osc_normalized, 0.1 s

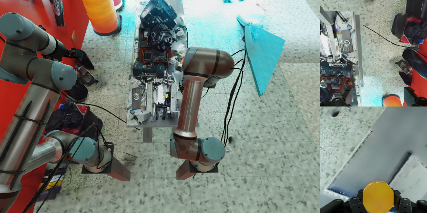R 614 -274 12, 0 0 -100, -59 81 0, 54. L 376 364 616, 46 0 -89, -1 100 -1, 87. Camera -189 -34 1203, 47 -2 -88, -1 -100 2

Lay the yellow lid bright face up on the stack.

[0.000, 0.027, 0.099, 0.045, -0.005, -0.028, 0.70, 0.000, 0.000, 0.000, 0.000, 0.000, 0.000, -0.99]
